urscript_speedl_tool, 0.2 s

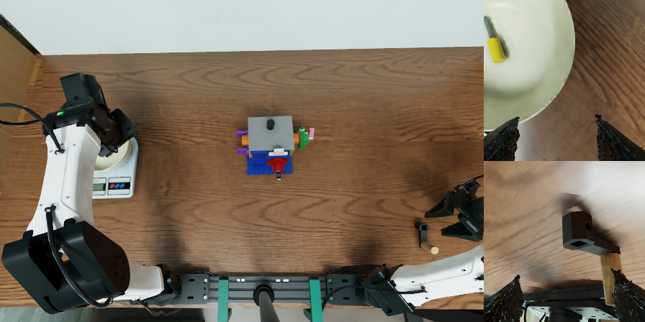R 464 728 91, -47 87 -15, 69 26 -68, 57. L -338 633 302, -18 92 33, 76 -8 64, 43. Camera 799, -4 94 34, 100 4 0

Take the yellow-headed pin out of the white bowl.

speedl(in_tool([0.000, 0.000, 0.000, 0.00, 0.00, 0.00]), a=5) # right
rq_move(100) # right
speedl(in_tool([0.093, -0.135, 0.133, 0.37, -0.09, -0.65]), a=5) # left
rq_move(135) # left
